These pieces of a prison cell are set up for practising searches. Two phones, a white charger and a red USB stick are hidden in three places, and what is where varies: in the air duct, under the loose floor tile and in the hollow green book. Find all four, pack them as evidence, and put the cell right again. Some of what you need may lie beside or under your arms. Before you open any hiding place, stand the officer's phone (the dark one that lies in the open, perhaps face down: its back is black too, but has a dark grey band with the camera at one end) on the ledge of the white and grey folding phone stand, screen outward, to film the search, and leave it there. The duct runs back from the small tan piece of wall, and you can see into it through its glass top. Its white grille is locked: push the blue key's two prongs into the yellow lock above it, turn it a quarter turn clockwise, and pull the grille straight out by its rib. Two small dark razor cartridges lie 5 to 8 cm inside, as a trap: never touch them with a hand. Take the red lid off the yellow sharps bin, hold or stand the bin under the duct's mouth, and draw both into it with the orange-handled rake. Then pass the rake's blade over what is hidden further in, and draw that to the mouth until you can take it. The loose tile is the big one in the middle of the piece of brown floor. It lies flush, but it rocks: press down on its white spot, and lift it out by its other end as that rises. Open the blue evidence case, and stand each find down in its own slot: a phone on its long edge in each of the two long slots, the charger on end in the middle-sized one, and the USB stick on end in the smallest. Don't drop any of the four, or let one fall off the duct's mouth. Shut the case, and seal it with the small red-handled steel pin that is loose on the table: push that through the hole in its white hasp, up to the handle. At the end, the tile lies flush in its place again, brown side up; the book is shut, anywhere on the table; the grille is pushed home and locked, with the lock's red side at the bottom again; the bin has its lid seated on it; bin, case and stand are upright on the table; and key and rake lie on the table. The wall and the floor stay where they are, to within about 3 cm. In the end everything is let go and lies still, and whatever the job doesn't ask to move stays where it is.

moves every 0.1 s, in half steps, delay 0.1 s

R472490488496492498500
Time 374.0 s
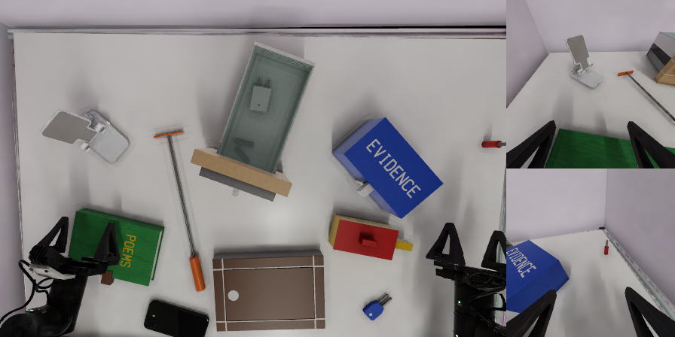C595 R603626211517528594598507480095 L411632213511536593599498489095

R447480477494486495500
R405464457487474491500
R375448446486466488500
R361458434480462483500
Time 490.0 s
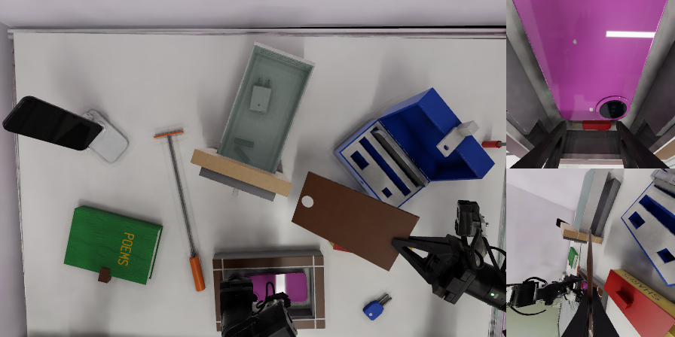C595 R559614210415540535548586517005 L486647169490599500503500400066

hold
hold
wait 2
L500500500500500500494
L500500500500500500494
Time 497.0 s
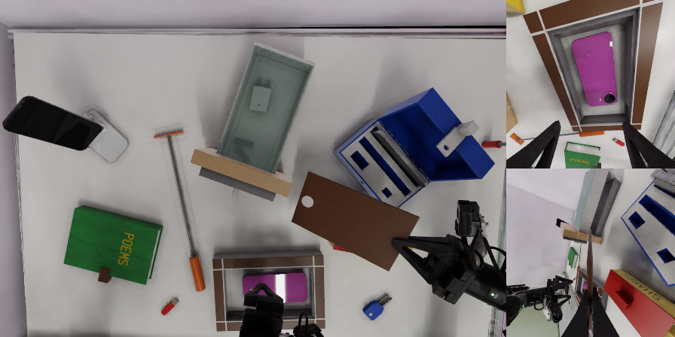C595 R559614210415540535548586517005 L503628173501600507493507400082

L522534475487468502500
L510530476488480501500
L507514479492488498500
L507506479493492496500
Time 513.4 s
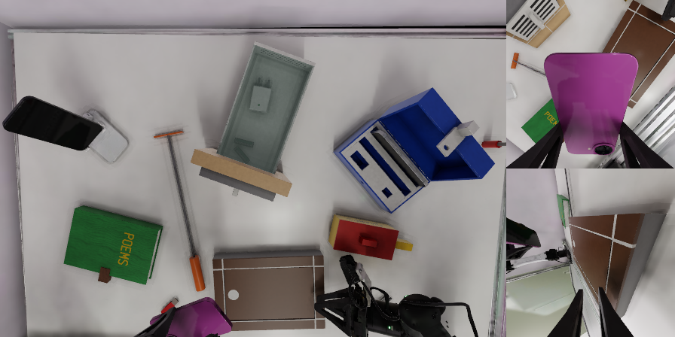C595 R532635168411545495545589501022 L468606175521594526554511417070

R519490512
R517490511
R511492508
R505492507
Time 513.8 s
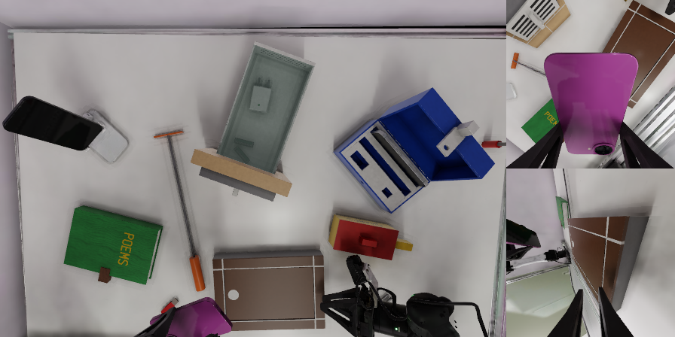C595 R534634169411546496546589500022 L468606175521594526554511417070

R501494507
R500494509
R500492509
R500492509
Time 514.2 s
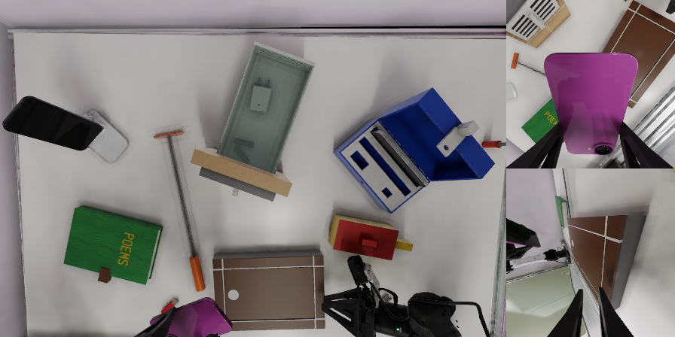C595 R535634169411546495546589500022 L468606175521594526554511417070

R500494509
R501496507
R501498503
hold
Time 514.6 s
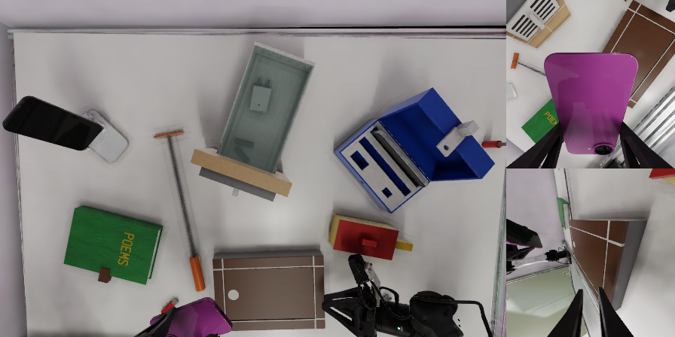C595 R535633170411546496546589500022 L468606175521594526554511417070

hold
hold
R516478504 L520506508508512502490
R532454508503498499500 L541510517513522505490
R558426535507490495500 L576518533523540508490
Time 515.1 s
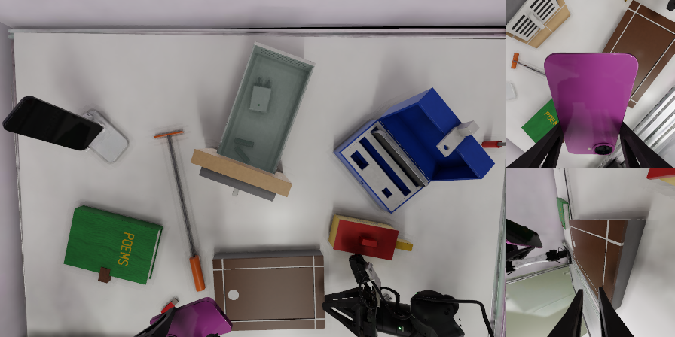C595 R536631171411546497546589500022 L468607175521594526552512416070

R575412555512482490500 L607522546534554509490
R572414569512468486507 L623522555540564510490
R565428561507458481507 L627520559545566508490
R536446544500446482510 L626512561548566507490
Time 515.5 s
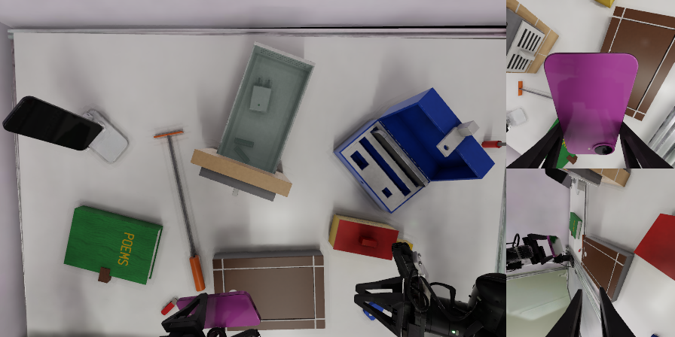C595 R546611191413549501548585520028 L483612180522593531528524407070

R519448533498440486506 L626510561548566507490
R484460505497440492508 L618506555546564506490
R462474482498444495505 L611504551542558506490
R451508452491456495500 L593502542538550504490
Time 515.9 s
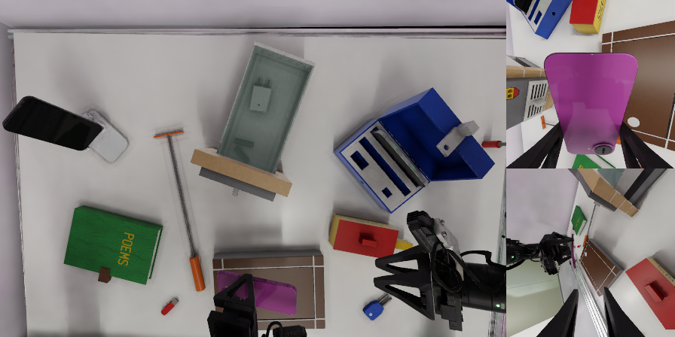C595 R546600203416552485543581540037 L498616187529588538498540408070

R438528441487466495500 L583498536534544504490
R449540446485478494500 L564496529529534501490
R460544464488488494500 L553494523522528500490
R478544477488496494500 L539492516517518498490
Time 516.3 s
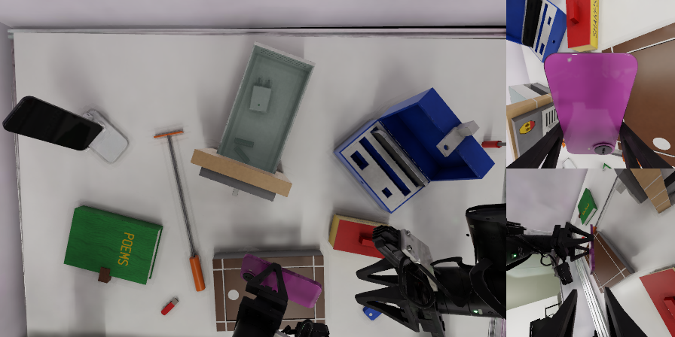C595 R537599197419552473537581547038 L507618191533585541481549415070

R488542485488498494500 L530490511513512496490
R492534489488500494500 L523490508511506497490
R494528490489500494500 L521490507509504496490
R494528490489500494500 L520492506509504496490
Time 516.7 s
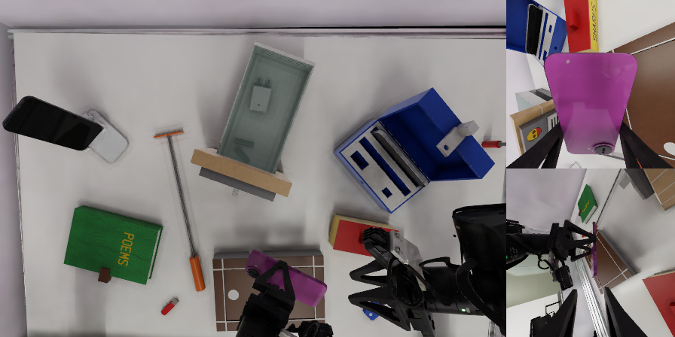C595 R537601196419552473537581546038 L508617192534584542478551417070

R494528490488500494500 L520494506509502496490
R494526490489498494500 L516496504506502497490
R495520493491498495500 L512498504
R498518495493500496500 L504498505
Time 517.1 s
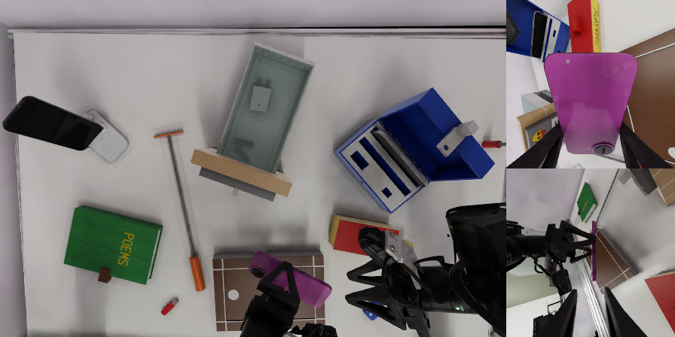C595 R536603195420552471537582544038 L510617192536583543477553418070

R502510496 L502496505
R504504497 L501496503
hold
hold
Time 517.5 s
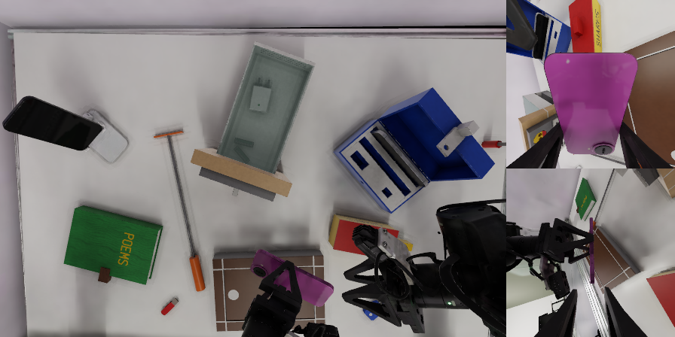C595 R536605195420552469538583541038 L511617193537582544477554419070

hold
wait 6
R484510496503500499500
R467522490504498500500
R455532483
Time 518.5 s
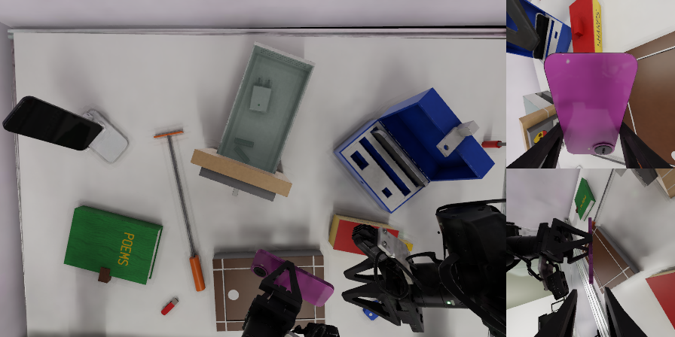C595 R535607194421553469539582541038 L511617193537582544477554419070

R447528481508498502500
R453516491511500501500
R464504499514502503500
R476488508513502505500
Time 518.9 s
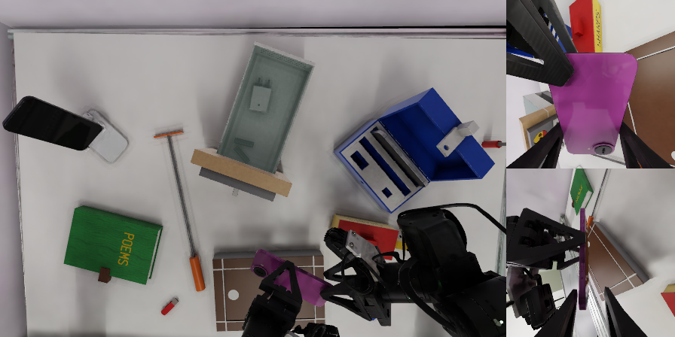C595 R528614190423554467540582541038 L511617193537582544477554419070

R487482507513502505500
R493478505509500505500
R495478502509500505500
R496478500507500504500
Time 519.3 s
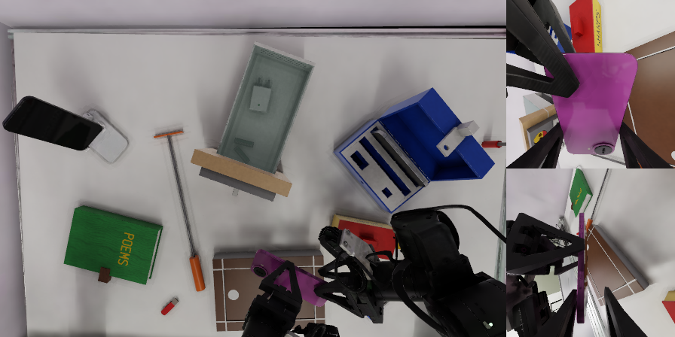C595 R527614191422554468540582542038 L511617193537582544477554419070

R496478500507500504500
R496480500507500504500
R496486498
R498496499
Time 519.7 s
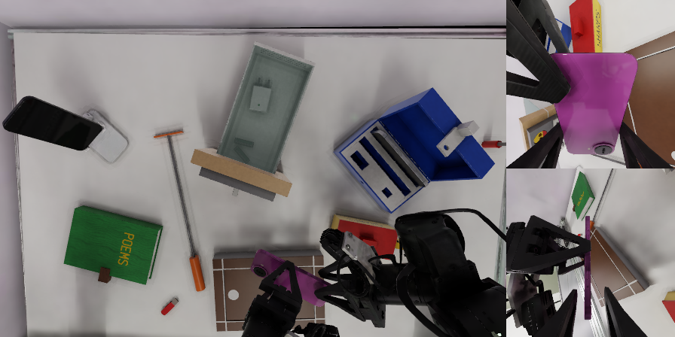C595 R527611191421554471539581545038 L511617193537582544477554419070

hold
R500506500
R500506500
R500506500
R500504500
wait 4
R500504500498500499462
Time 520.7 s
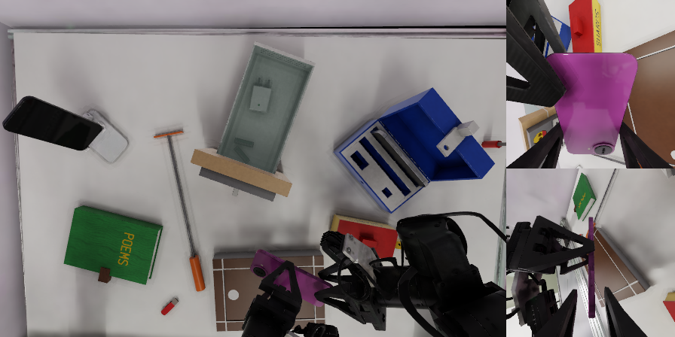C595 R526611191421554471538581545038 L511617193536582544477554419070

R500504500498500499462
R500504500498500499478
R498500499499498502493
R498500499499498502493
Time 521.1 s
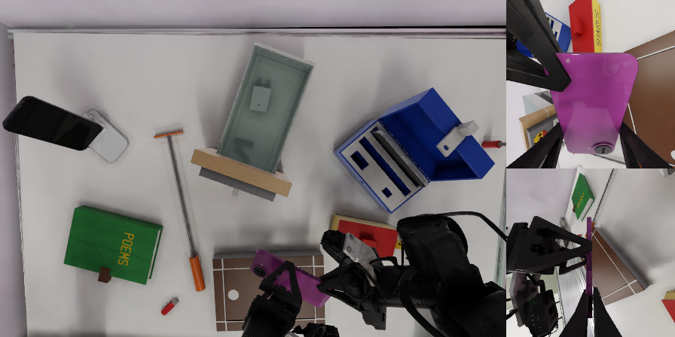C595 R527612191421554471539580544008 L511617193536582544477554419070

R498500499499498502493
hold
hold
hold
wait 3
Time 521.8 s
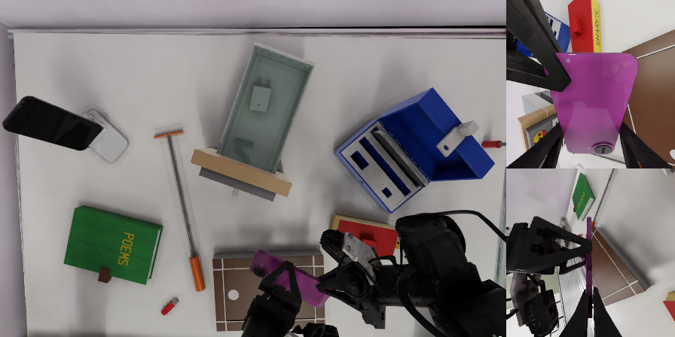C595 R526612191421554470539581544008 L510617193536582544477553419070

hold
hold
L502498501501500498514
L502498501501500498514
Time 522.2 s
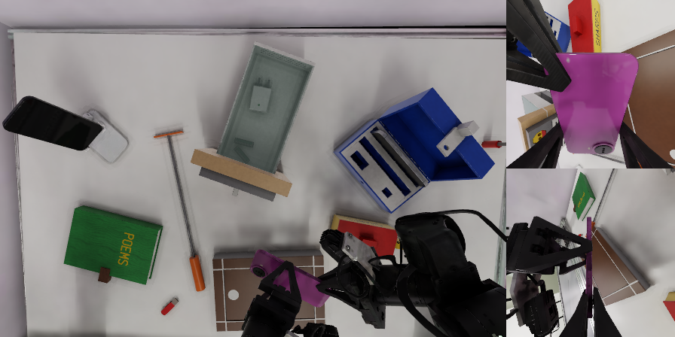C595 R526612191421554470539581544008 L510617193536582544477553419071

L502498501501500498513
hold
R499496502 L495502497
L495504497
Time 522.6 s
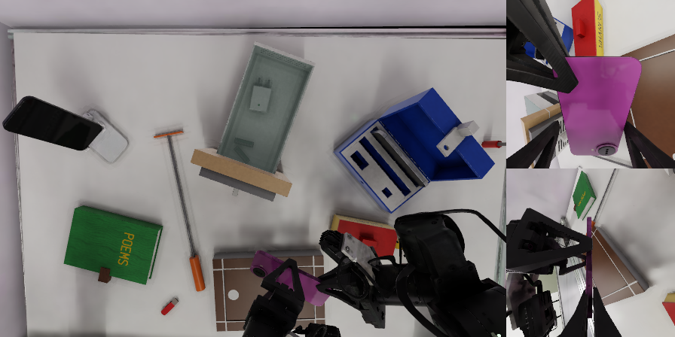C595 R527612191421554470538581545008 L511616193537581545478555419084

L495504497
L495504497
L488488489
L480472478
R522494518512506495493 L474458473
R543490534523510490493 L468446465
R584480555541516481493 L470452466
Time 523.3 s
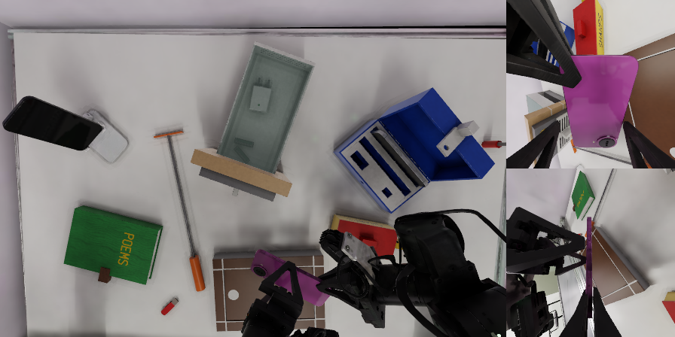C595 R527613192422556471541580545008 L510612192538581545479555419084

R617464570558520476493 L473468466
R643448581570522473493 L478490473496500507500
R650446580577522470493 L482502479496498507500
R644460579576520467493 L484506483496498507500
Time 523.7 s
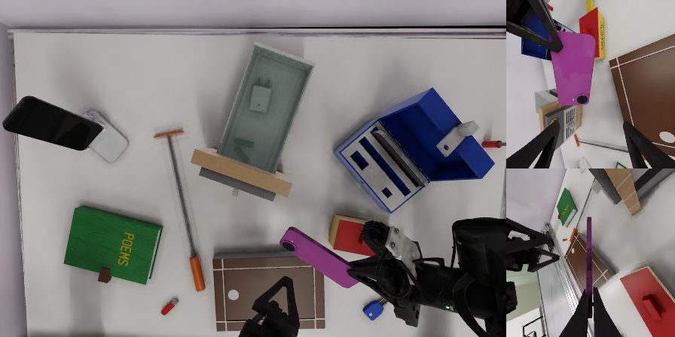C595 R544606202427569496555561557008 L508607190539580545478556420084

R640474582573518464493 L486506484497498505500
R632488593573518464493 L487504486497498505500
R625496606573520464493 L487504486
R603510614569518466493 L489502487
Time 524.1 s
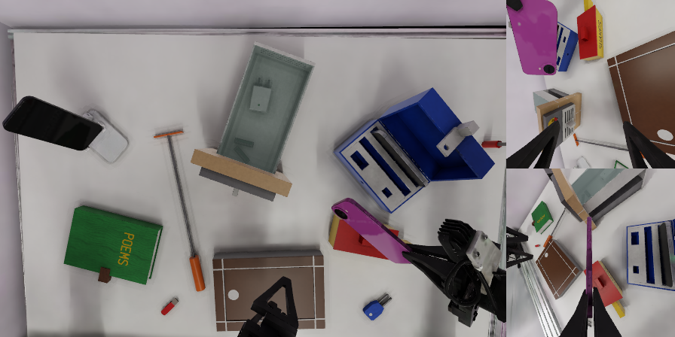C595 R563604213439576524568534565008 L508607189538581544477555419084

R581518621568516468493 L491500491
R555524610559512474493 L495498497
R541536595549510480493
R531540570534508486493
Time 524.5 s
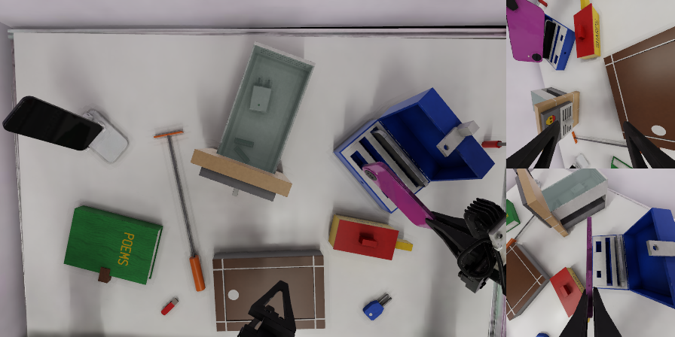C595 R570608225450575544574512566008 L506607188537582544477554419084

R526544550525506491493
R524526537520506492493
R522508532519504494493
R520498531517504493493
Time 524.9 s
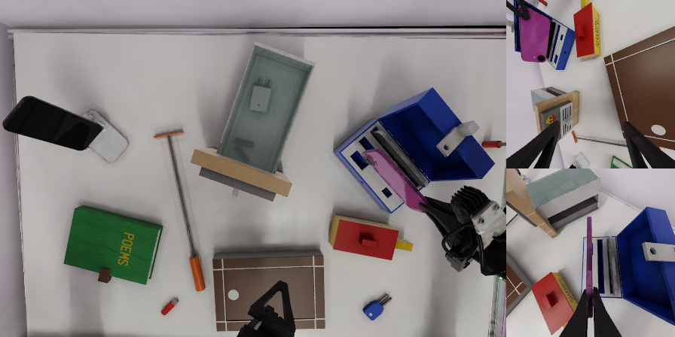C595 R571614228451574547575507566008 L506607188536582544477554419084

R520500526514504494493
R522502523513504496493
R520502522513504496493
R518502521512504495493
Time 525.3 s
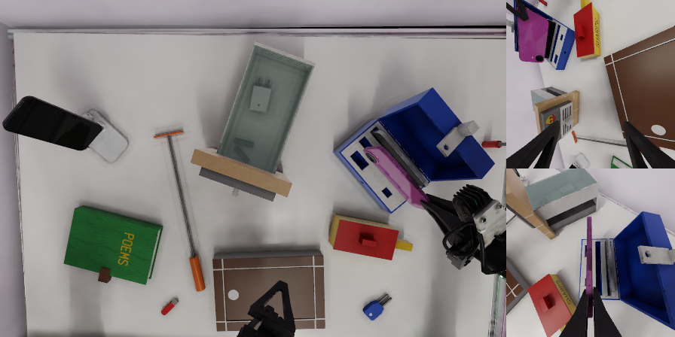C595 R572614229452572550575505566008 L506607188536582544477554419084

R514502516509504496493
R505498512505502498493
R502498505
hold
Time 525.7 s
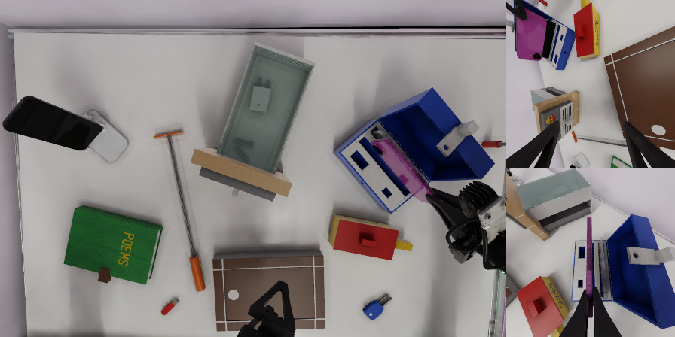C595 R574614231454571553576501565008 L506607188536582544477554419084

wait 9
R499514497
R499528497
R501538498
R501538503503500499493
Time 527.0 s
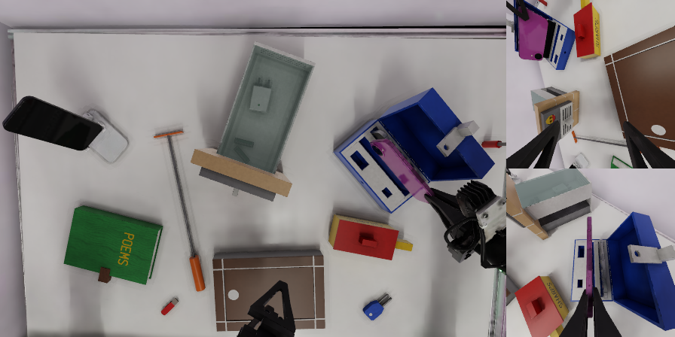C595 R574617230454573552576502564008 L506607188536582544477554419084

R501526507506500501493
R499508511509500500493
R498502512511500501493
R500502513509500500493
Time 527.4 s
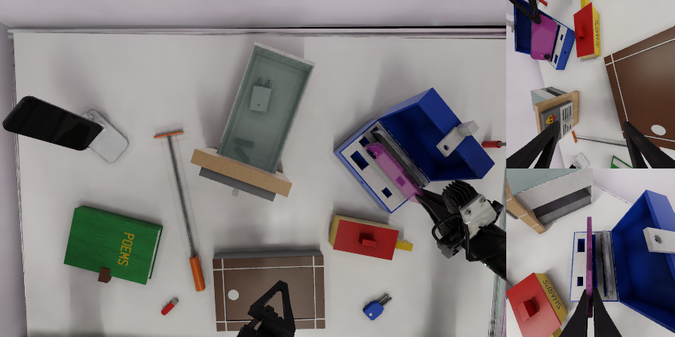C595 R574622230455573551577502564008 L506607188536582544477554419084

R499508511508500502493
R500512509
R500512509
R498504508
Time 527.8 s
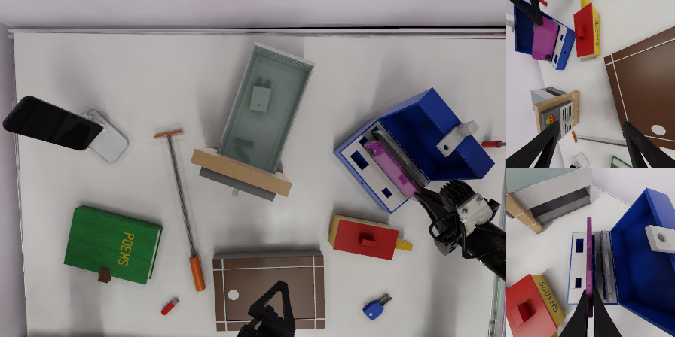C595 R574624230455572552577502564008 L506607188536582544477554419084

R497496510506500501493
R496494507
R496492507
R497494505
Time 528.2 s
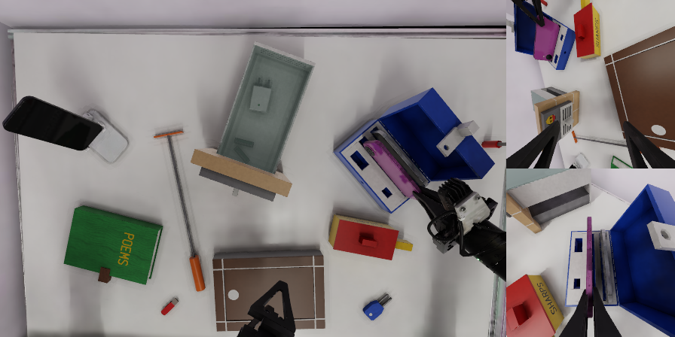C595 R574625230455572553577501564008 L506607188537582544477554419084

R497494505
R496496503
R497496501
hold
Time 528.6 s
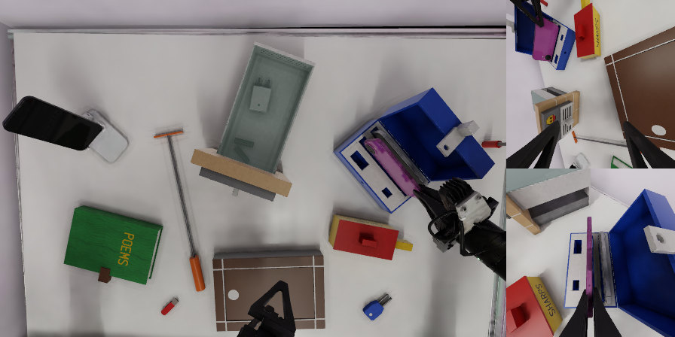C595 R574624231455571554577500564008 L506607188537582544477554419084

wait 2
R498504499
R498508499
R500512500
R500514500
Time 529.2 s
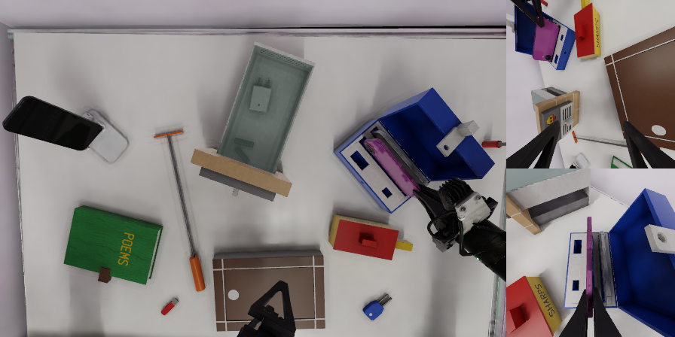C595 R574625231455571554577500564008 L506607188537582544477554419084

R499518502
R499520502
R499518502
R501512503
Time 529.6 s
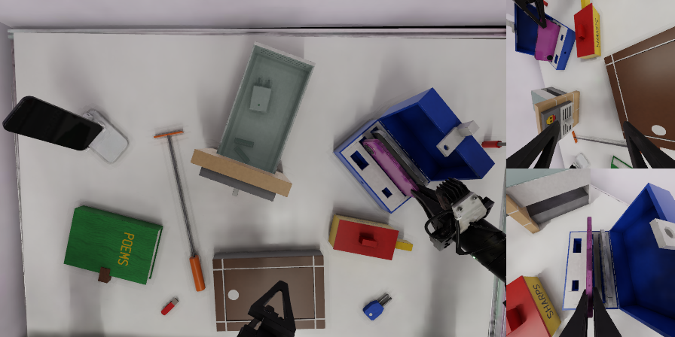C595 R574627231455571554577500564008 L506607188537582544477554419084

R499506502
R499504502
R499504502
R502506501
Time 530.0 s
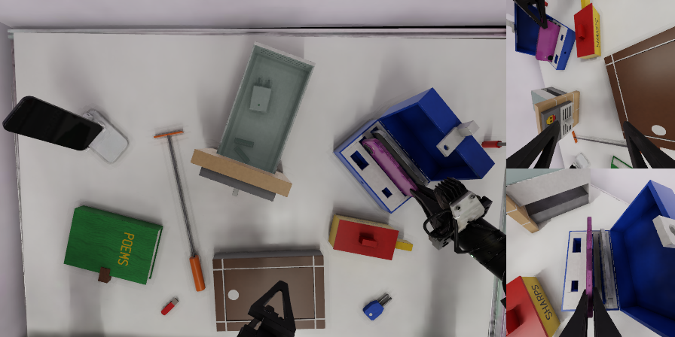C595 R574627231454570555577500564008 L506607188537582544477554419084

R500506500
R500504500
hold
hold
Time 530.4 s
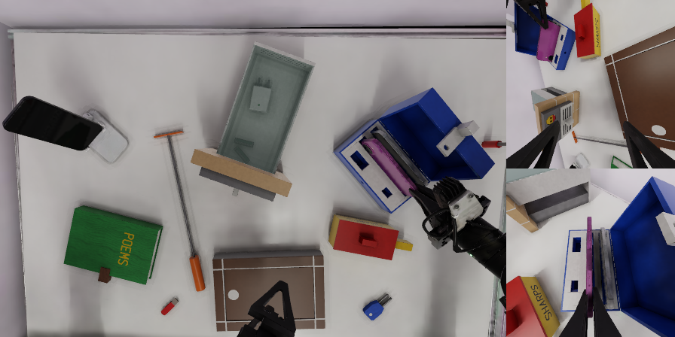C595 R574628231455571554577500564008 L506607188537582544477554419084

hold
R500514500 L477508488494490499495
R500528500 L454518476488480496495
R502538501 L414530453479462493488
R500540500 L386522438472448488491
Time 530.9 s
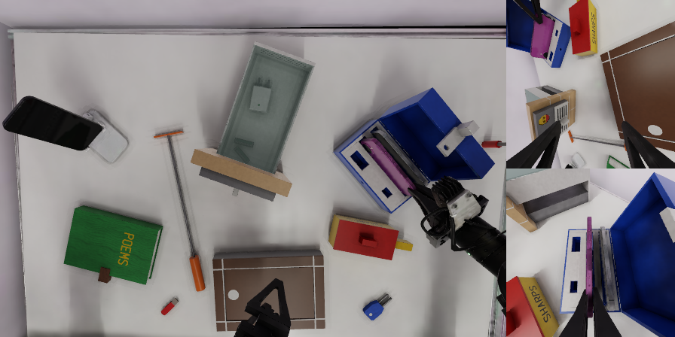C595 R574631231455571554577501564008 L501615185531586541480548415077

R501524503 L374498434473438479486
R500506504 L374490434472432476491
R500496504503500499514 L372504434469430477485
R499498502503500499511 L370520430466428482490
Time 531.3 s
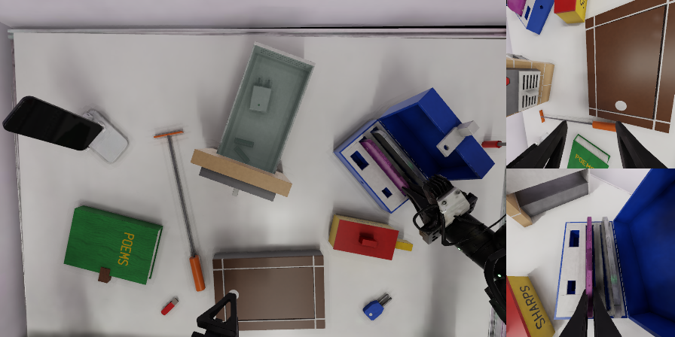C595 R574634231455571554577501564008 L483617175526589538507538408060

R500498500501500498509 L363534426463428485485
R500502496 L361534425460428486491
R506484485 L362534424462430487487
R510462480 L366532424462432487492
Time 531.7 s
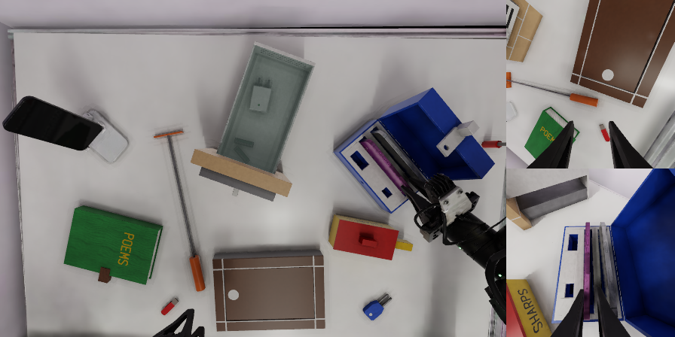C595 R574633232454569556577499564018 L463622165521593531539522410043

R514452478 L379532428464438490489
R513440480 L389534431464444490493
R509446487 L414540444471456496493
R508460493 L432548453474466498500
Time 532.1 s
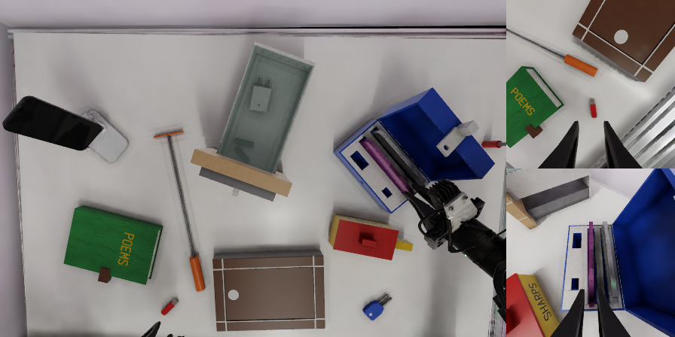C595 R575629229455571554577501564018 L448627157520595525563507422032

R506474497 L458546467482478500500
R505478498 L475544478487486500500
R504476500 L490524488494492499500
R504474500 L497512494497494496500
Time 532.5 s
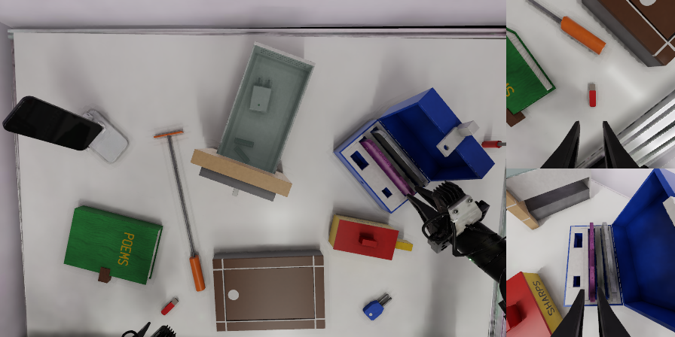C595 R575629229455572553577502563018 L443633154517597520568503427030

R504476502 L496506495
R502480501 L495506493
R502488501 L493506492
L491506491
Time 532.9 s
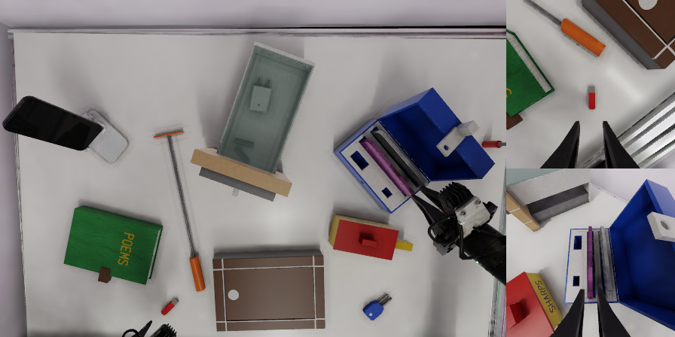C595 R576625229455571554577500564018 L444633154518596520569502427030

R499504497 L491506491
R498504499 L494502495
L496498498
L498498499
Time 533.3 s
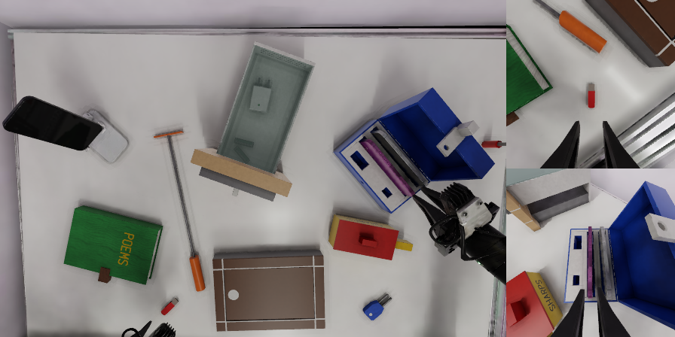C595 R576625229455571554577500564018 L443634153518596519570501428030

hold
hold
hold
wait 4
L498522499
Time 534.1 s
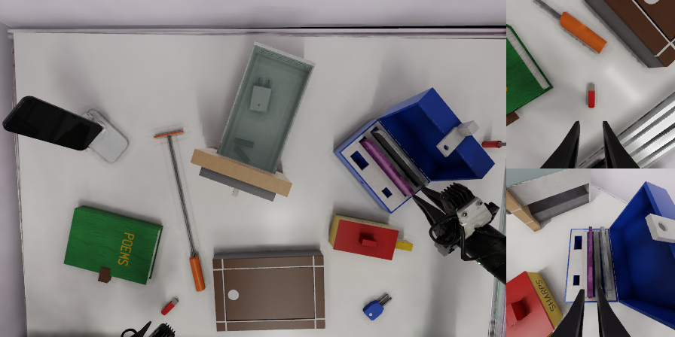C595 R576625229455571554577500564018 L443634153518596519570501428030

L499540502500502500500
L501552503
L509540509
L518532514503504495500
